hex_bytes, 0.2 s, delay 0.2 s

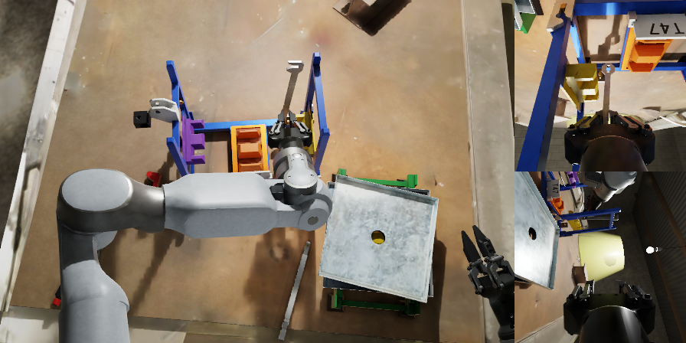R 404 915 187, -33 0 94, 10 -99 4, 41. L 64 989 476, -4 54 84, -100 1 -5, 13. Camera 1149, 0 95 32, 100 0 0

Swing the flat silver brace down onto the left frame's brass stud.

8008008008008008009978048047FA800800800FFF
